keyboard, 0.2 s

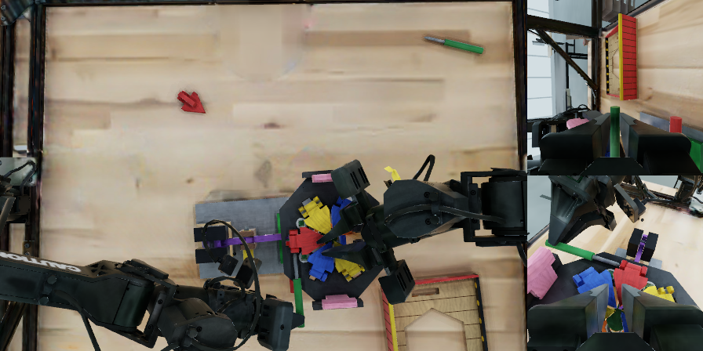R 65 687 -61, -76 56 -31, -41 -5 91, 13. L 20 702 -166, 85 50 -18, -51 86 -3, 10. Camera 870, -3 100 5, 100 3 0

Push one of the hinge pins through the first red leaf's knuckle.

R> x1 L> a1 w3 x10
